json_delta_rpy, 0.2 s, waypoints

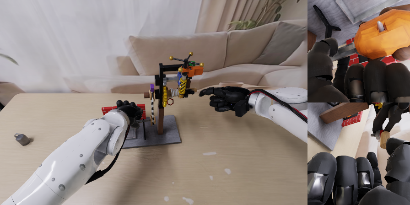R 596 -192 219, 24 94 23, -59 -5 81, 27, tips -12 -133 201, 7 -167 203, -4 -123 119, -5 -129 104, 21 -117 97. L 560 55 96, 8 -49 -87, 99 16 -1, 8, tips -6 148 199, 9 157 185, -4 127 108, 4 136 94, 15 128 80. Camera 161 -10 622, 70 1 -72, 0 -100 -1

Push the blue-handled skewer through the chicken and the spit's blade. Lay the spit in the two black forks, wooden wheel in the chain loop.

{"right": {"position": {"x": 0.1, "y": -0.2, "z": 0.3}, "rotation": {"roll": 0.0, "pitch": 0.0, "yaw": -0.1}, "grip": 0.34, "thumb": {"thumb_x": 0.3, "thumb_y": -0.2, "thumb_z": -0.1}, "index": {"index_x": 0.2, "index_y": 0.4, "index_z": -0.2}, "ring": {"ring_x": -0.2, "ring_y": -0.2, "ring_z": -0.1}, "little": {"little_x": -0.1, "little_y": -0.1, "little_z": -0.1}}, "left": {"position": {"x": 0.1, "y": 0.0, "z": -1.5}, "rotation": {"roll": 0.1, "pitch": -0.3, "yaw": 0.0}, "grip": 0.00, "thumb": {"thumb_x": -0.6, "thumb_y": -0.1, "thumb_z": 0.1}, "index": {"index_x": -0.2, "index_y": 0.4, "index_z": 0.3}}}
